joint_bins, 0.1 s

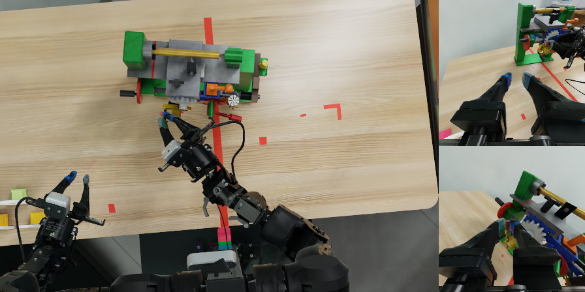R joints 15 4 -53 78 -7 -15 -5, 353 107 217, 82 56 -10, 55 -75 36, 8. L joints 14 -103 59 104 -76 -3 -55, 240 292 241, 88 -34 -34, -36 -93 -1, 21. Camera 175 0 1470, 8 -1 -100, -9 -100 0

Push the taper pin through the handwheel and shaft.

130 130 124 127 133 125 129 0 128 128 128 128 128 128 128 58
